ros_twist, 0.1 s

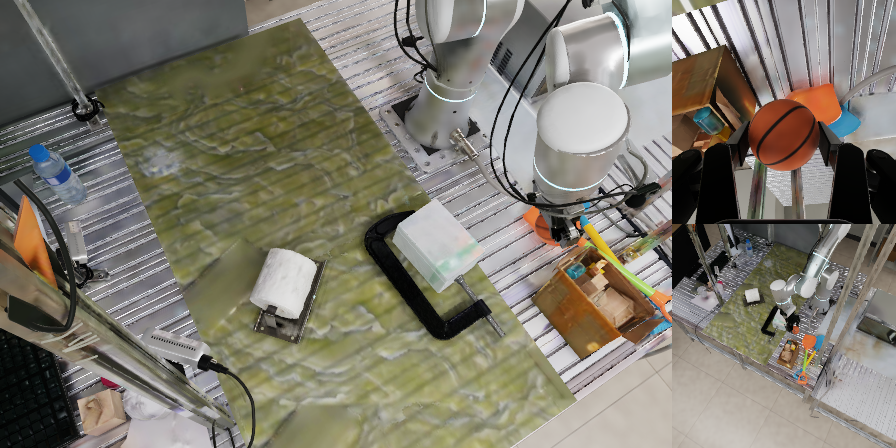R 395 -44 173, 8 36 -93, -97 23 1, 60. Camera 536 -654 1003, -37 26 -89, 49 87 5

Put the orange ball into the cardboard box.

twist: {linear: {x: 0.190, y: 0.029, z: 0.128}, angular: {x: -0.03, y: 0.01, z: -0.29}}
gripper: {position: 0.020}
